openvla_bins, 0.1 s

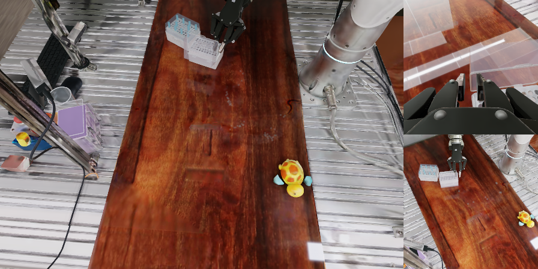R 58 -305 812, -38 89 25, -86 -44 26, 16. Camera 691, 0 -45 -89

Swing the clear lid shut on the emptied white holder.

129 125 127 128 128 128 42
